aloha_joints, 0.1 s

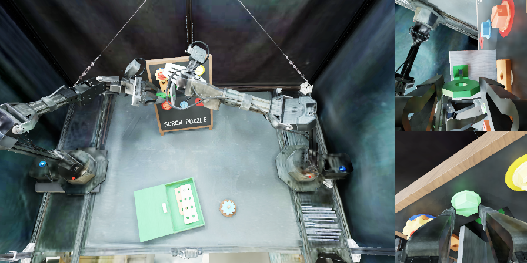R joints -17 24 -30 -48 69 105, 297 40 285, 78 20 -60, -15 -86 -49, 26. L joints 55 -11 37 -86 50 85, 222 109 243, 0 -95 -31, 92 12 -38, 40. Camera -286 -20 962, 44 -1 -90, -1 -100 0
[0.968, -0.184, 0.641, -1.502, 0.874, 1.483, 0.67, -0.291, 0.422, -0.516, -0.835, 1.208, 1.827, 0.45]

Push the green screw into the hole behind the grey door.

[0.976, -0.182, 0.638, -1.531, 0.878, 1.485, 0.00, -0.305, 0.422, -0.522, -0.844, 1.193, 1.823, 0.31]
